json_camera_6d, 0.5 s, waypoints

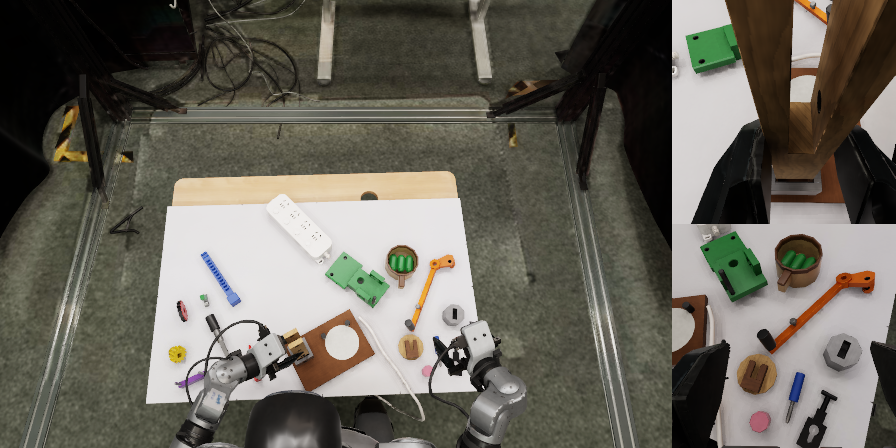R 244 225 973, -32 -41 85, 92 -34 19, 80. L -88 264 1021, 76 -20 62, 49 80 -35, 32. Camera 1196, -1 -38 -92
{"right": {"position": [0.244, 0.225, 0.973], "rotation": [-0.210, -0.847, -0.488, 0.923, -0.336, 0.185], "gripper": 0.080}, "left": {"position": [-0.088, 0.264, 1.021], "rotation": [0.427, -0.566, -0.705, 0.487, 0.801, -0.348], "gripper": 0.032}}

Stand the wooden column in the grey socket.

{"right": {"position": [0.244, 0.225, 0.973], "rotation": [-0.210, -0.847, -0.488, 0.924, -0.336, 0.185], "gripper": 0.080}, "left": {"position": [-0.088, 0.266, 1.025], "rotation": [0.432, -0.563, -0.705, 0.480, 0.805, -0.348], "gripper": 0.000}}
